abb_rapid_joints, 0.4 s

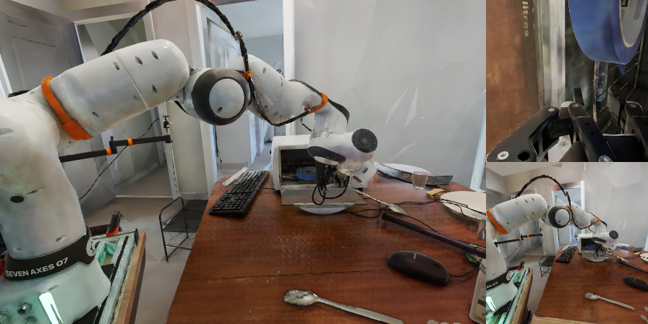R joints 11 68 4 -58 70 138 -18, 817 315 70, 29 76 -58, 21 54 81, 31. Camera 253 -460 407, 23 93 -28, 96 -26 -7
MoveAbsJ [10.7,67.9,4.5,-57.7,69.7,137.8,-18.0], vmax, fine, tool0;
g_MoveTo 31.4;

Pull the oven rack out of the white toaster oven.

MoveAbsJ [9.3,65.8,5.0,-61.3,70.8,137.7,-20.6], vmax, fine, tool0;
g_MoveTo 0.1;
